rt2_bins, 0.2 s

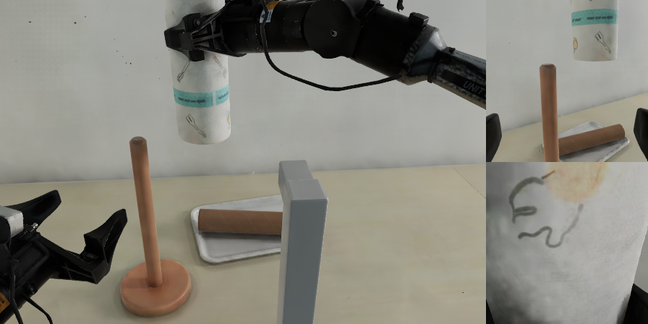R 349 49 477, 70 69 -19, 70 -72 -2, 80. L 183 198 301, 88 -46 9, -46 -89 -1, 99. Camera -257 37 613, 87 -7 -50, -9 -100 0

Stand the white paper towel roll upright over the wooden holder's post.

0 128 132 131 128 128 129 78 128 128 128 128 128 128 2
